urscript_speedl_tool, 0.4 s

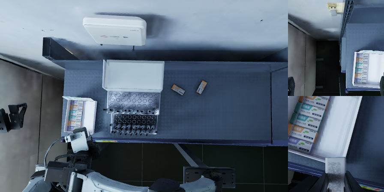R -234 826 -104, -11 84 54, 98 -1 22, 19. L -407 598 15, 0 89 46, 100 0 0, 98. Camera 900, -2 100 8, 100 2 0

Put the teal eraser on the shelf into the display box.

speedl(in_tool([0.062, -0.013, 0.080, -0.01, 0.00, -0.02]), a=5) # right
rq_move(255) # right
speedl(in_tool([0.000, 0.000, 0.000, 0.00, 0.00, 0.00]), a=5) # left
rq_move(0) # left
